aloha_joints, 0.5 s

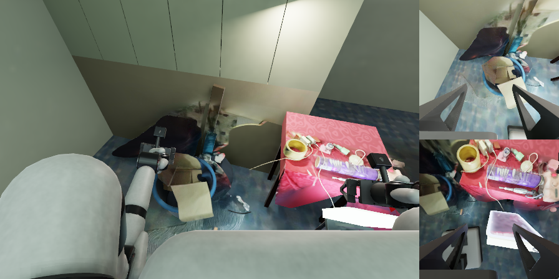R joints 38 33 45 -142 35 76 -13, 360 -404 169, 53 -6 -84, -12 -99 0, 89. L joints 6 15 0 -98 0 40 -1, 589 280 93, 74 12 -66, -3 -98 -21, 89. Torso joints 669. Base. Camera 64 61 712, 69 0 -72, 0 -100 0
[0.105, 0.265, -0.002, -1.709, -0.003, 0.699, -0.017, 0.99, 0.658, 0.582, 0.791, -2.473, 0.609, 1.319, -0.234, 0.99, 0.669, 0.000, 0.000, 0.000]

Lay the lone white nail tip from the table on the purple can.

[0.105, 0.265, -0.002, -1.709, -0.004, 0.699, -0.017, 0.99, 0.657, 0.582, 0.791, -2.473, 0.608, 1.319, -0.234, 0.99, 0.669, 0.023, -0.005, 0.000]
